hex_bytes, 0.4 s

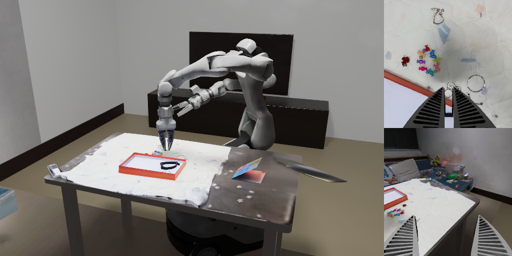R -105 651 2084, -86 37 -35, -37 1 93, 119. L -136 743 1722, 1 100 0, 98 -1 17, 15. Camera 808, 0 34 94, 100 0 0

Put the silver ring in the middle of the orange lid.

80080080080080080001C5E96A47C77FB80B7F4FFD
